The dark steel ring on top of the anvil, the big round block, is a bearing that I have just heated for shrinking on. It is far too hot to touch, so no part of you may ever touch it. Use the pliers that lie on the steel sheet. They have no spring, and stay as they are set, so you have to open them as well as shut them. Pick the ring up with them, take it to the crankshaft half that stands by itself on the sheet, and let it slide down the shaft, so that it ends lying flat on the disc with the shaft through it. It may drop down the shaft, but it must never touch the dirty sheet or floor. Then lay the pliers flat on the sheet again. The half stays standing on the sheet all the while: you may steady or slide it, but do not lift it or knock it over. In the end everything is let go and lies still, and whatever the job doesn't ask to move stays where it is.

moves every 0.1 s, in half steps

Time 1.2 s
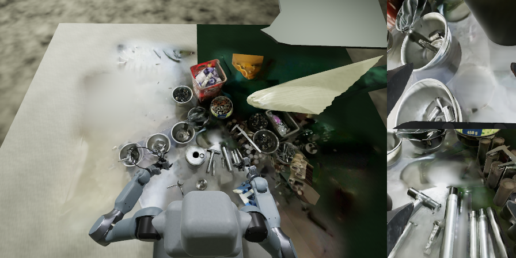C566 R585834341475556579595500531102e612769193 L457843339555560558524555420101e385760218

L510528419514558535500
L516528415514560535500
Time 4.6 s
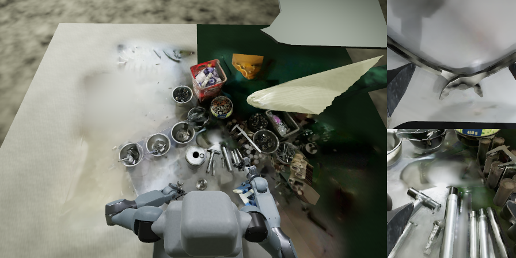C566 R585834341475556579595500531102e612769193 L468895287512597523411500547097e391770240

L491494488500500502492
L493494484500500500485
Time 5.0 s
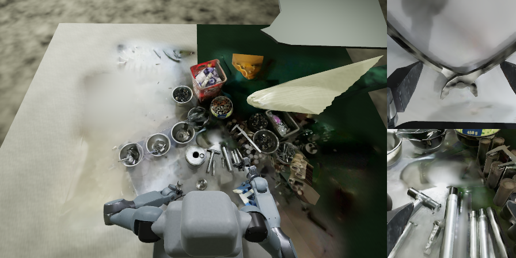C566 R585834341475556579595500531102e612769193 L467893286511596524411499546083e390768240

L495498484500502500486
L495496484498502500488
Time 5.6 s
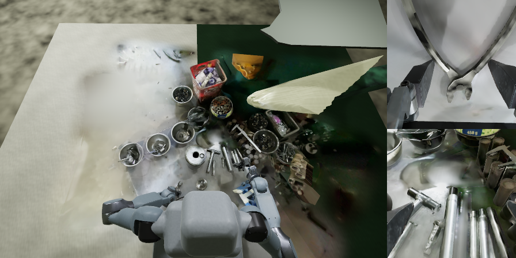C566 R585834341475556579595500531102e612769193 L466893283512596524412499547057e388766240

L494496494500500500482
L498498494500500500488
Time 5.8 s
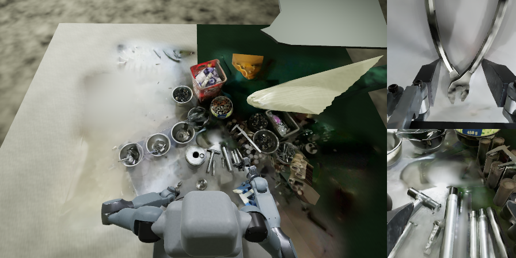C566 R585834341475556579595500531102e612769193 L465892283511596524411499547044e388766240

L500500496
L500500496
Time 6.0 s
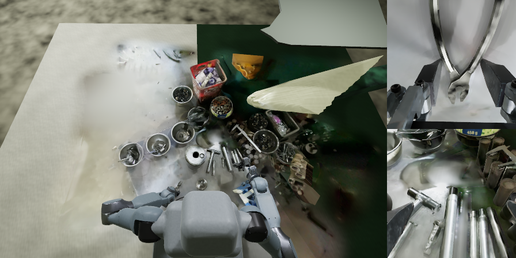C566 R585834341475556579595500531102e612769193 L465892282511596524411499546043e388765240

L500500496
L502500496
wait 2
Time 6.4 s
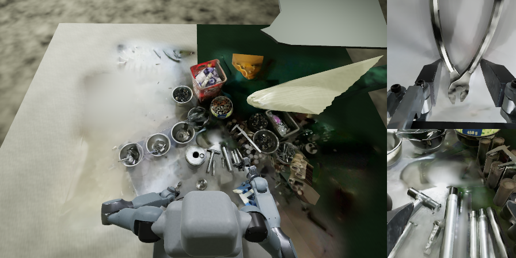C566 R585834341475556579595500531102e612769193 L466892282511596524412499547043e388765240

hold
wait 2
L498500498500500500525
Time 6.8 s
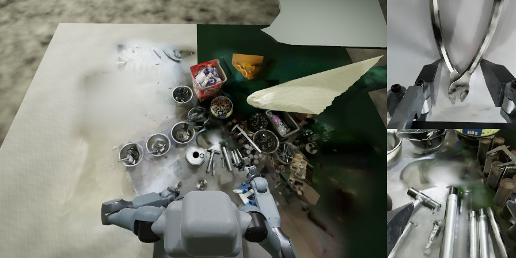C566 R585834341475556579595500531102e612769193 L466892282512597524412499547046e388765240

L498500496500500500525
L491500488500502500519
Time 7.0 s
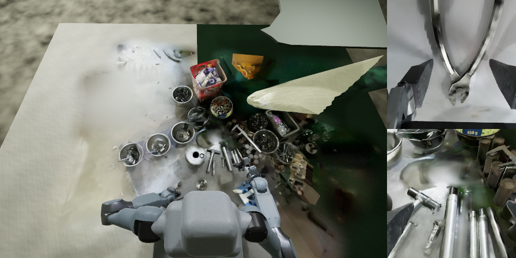C566 R585834341475556579595500531102e612769193 L465892281512597524412499547064e387765240

L489498484500504500505
L489500484
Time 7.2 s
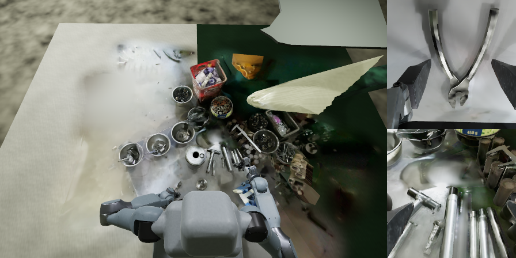C566 R585834341475556579595500531102e612769193 L464892279512597523412499548067e386764239

L493500488
L494500490
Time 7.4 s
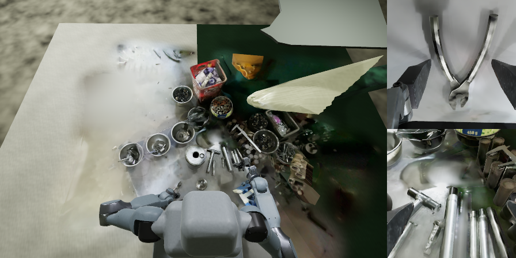C566 R585834341475556579595500531102e612769193 L463892278512597523412499548067e386764239

L491500488
L493500488500502500500
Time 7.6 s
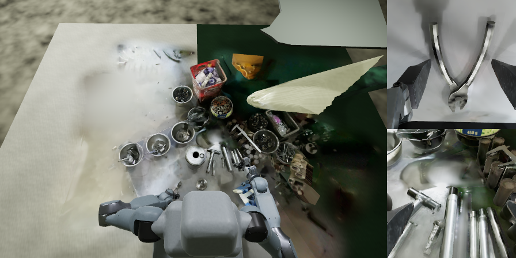C566 R585834341475556579595500531102e612769193 L462892277512597523412499548067e385763239

L493502488
L494502490
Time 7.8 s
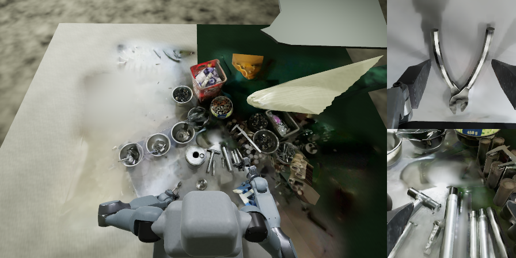C566 R585834341475556579595500531102e612769193 L462893276512597523413499549067e385763238

L496502496500502500460
L498500500500502500460
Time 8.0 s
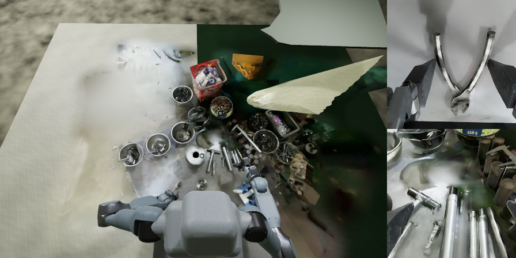C566 R585834341475556579595500531102e612769193 L462892275513597523413500550048e385762238

L498500502500500500460
L492502504500500502461
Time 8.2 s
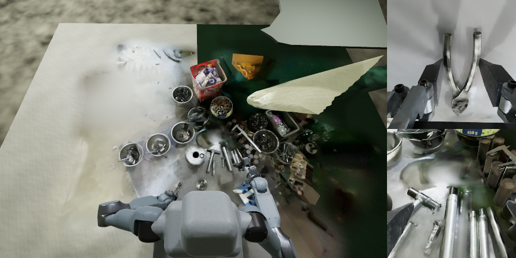C566 R585834341475556579595500531102e612769193 L463892275513596523413500550039e385762238

L494502504500500502462
L494502502500500502462
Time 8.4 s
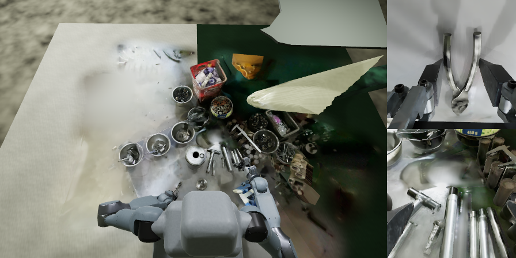C566 R585834341475556579595500531102e612769193 L462892275513597523413500550039e385762238

L494502502
L494502502
L494502502
L494502502
L494502502
L494502502
L494502502
L494502502
L494502502
R498494498500498500487 L494488506498494498490
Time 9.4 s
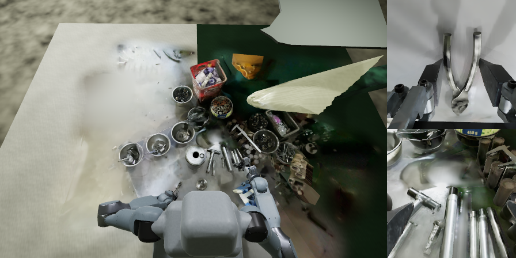C566 R585834341474556579595500531101e612769193 L462892275513597522413500549039e385762238

R498488494500496498487 L492474510494488496490
R494472490498490498478 L497436524488474491490
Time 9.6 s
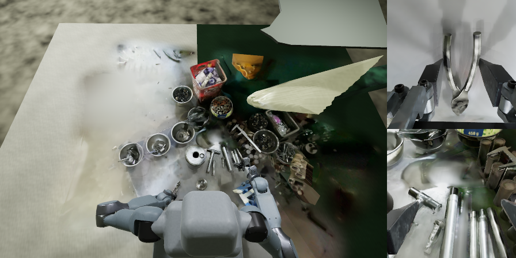C566 R584833340473557578594500533090e613768193 L460889275512598518410503543039e383759238

R487458487496484496485 L510406536483466485490
R483444489498480496479 L516388549483462483490
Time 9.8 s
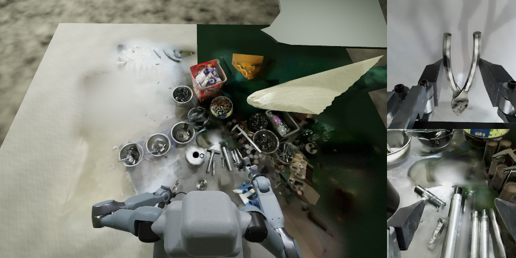C566 R583829338469558575592499539078e617765194 L460880277515598513405511530039e380755238

R475438487498478496485 L518384549481460483490
R471438489498476496478 L524384549481460481490
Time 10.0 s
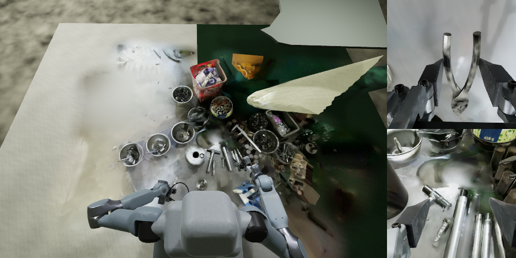C566 R580823337464559572589498546066e621761195 L462870280519598506403518514039e378751238

R468438493498476496485 L524386553481462481490
R464442498498476496479e554454536 L528388551481462481490
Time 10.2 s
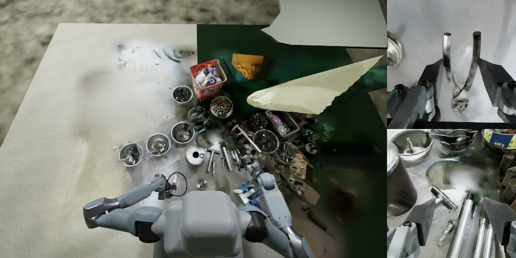C566 R577817337459560568585498553054e625757197 L464859283525597501403525498039e376747239

R460442502498474498485e554450544 L530390553481462483490
R456448504498472498478 L534392552479462483490
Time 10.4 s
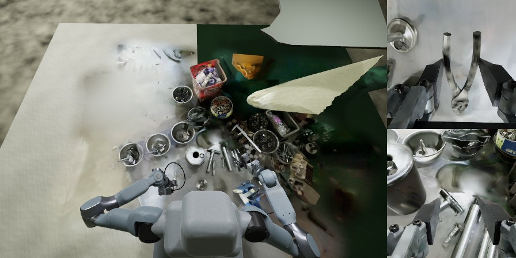C566 R572812336453561563579498561042e630752202 L467849287531595496406530482039e375744240

R456450508500474498485 L537394554479462481490
R450454508500474498478 L539398556481462481490
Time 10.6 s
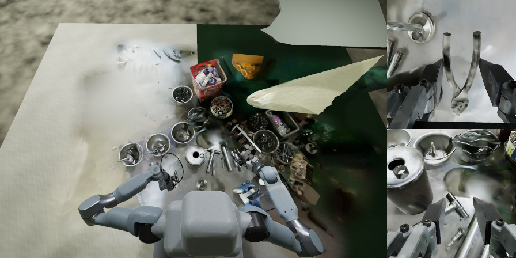C566 R568807337447562559573498568030e634749207 L471839291538592492412533466039e374743242

R446456510500472500485e541458568 L541402556479462481490
R443460513500472500480e540456576 L549406556477464481490
